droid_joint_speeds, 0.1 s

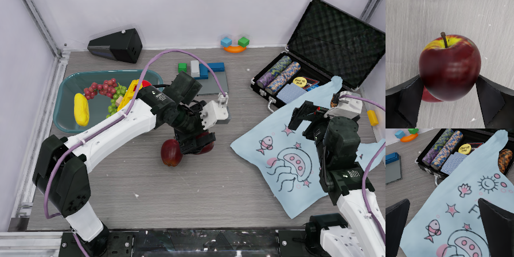R joints 6 41 28 -1 12 17, 302 -295 218, 97 -10 -23, -15 -96 -23, 85. L joints -42 97 82 -49 19 32, 259 22 157, 9 -52 -85, -98 -19 1, 64. Camera -172 14 970, 50 2 -87, 0 -100 -2

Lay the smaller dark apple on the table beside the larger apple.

[0.00, 0.00, 0.00, 0.00, 0.00, 0.00, 0.00, -0.09, 0.45, -0.33, 0.51, -0.14, -0.17, 0.72]
